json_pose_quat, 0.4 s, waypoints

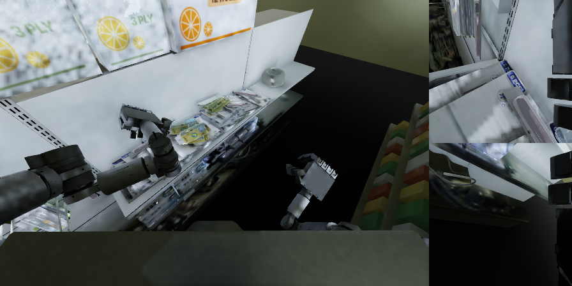R 434 -433 13, 65 14 -74, -14 99 6, 64, tips -106 -38 151, -135 -104 151, -115 -126 153, -52 -80 41, -35 -101 42. L 464 318 186, -39 36 -85, 37 91 21, 69, tips -108 45 149, -136 119 146, -111 136 149, -47 84 41, -28 103 42. Base. Camera 36 -1 688, 64 0 -77, 0 -100 0
{"right": {"position": [0.434, -0.433, 0.013], "rotation": [0.354, -0.053, 0.932, 0.054], "gripper": 0.064, "thumb": [-0.106, -0.038, 0.151], "index": [-0.135, -0.104, 0.151], "middle": [-0.115, -0.126, 0.153], "ring": [-0.052, -0.080, 0.041], "little": [-0.035, -0.101, 0.042]}, "left": {"position": [0.464, 0.318, 0.186], "rotation": [0.233, -0.157, -0.948, -0.150], "gripper": 0.069, "thumb": [-0.108, 0.045, 0.149], "index": [-0.136, 0.119, 0.146], "middle": [-0.111, 0.136, 0.149], "ring": [-0.047, 0.084, 0.041], "little": [-0.028, 0.103, 0.042]}, "base": [0.000, 0.000, 0.000]}

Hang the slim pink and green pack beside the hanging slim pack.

{"right": {"gripper": 0.062, "index": [-0.134, -0.103, 0.151], "middle": [-0.114, -0.125, 0.152], "ring": [-0.052, -0.080, 0.040], "little": [-0.035, -0.101, 0.041]}, "left": {"position": [0.455, 0.338, 0.155], "rotation": [0.243, -0.144, -0.947, -0.153], "gripper": 0.068, "thumb": [-0.107, 0.045, 0.149], "index": [-0.137, 0.119, 0.146], "ring": [-0.047, 0.084, 0.040], "little": [-0.028, 0.103, 0.041]}, "base": [0.000, 0.000, 0.002]}
